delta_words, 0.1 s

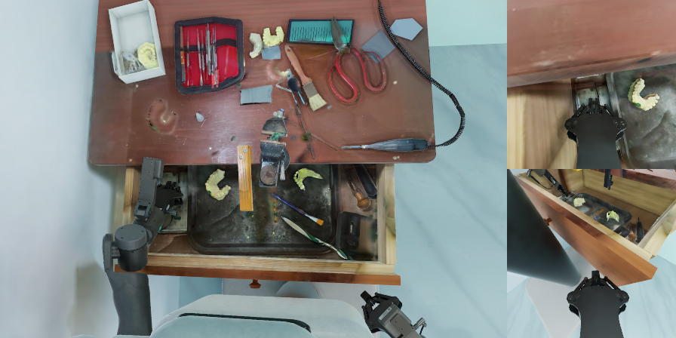R 95 1049 -114, -57 58 59, 72 0 69, 0. L -360 1091 140, 4 81 58, 98 7 -16, 7. Camera 952, -14 98 16, 99 14 0

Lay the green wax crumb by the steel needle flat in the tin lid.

R right 0 L down 3 tipaway 0 open 15
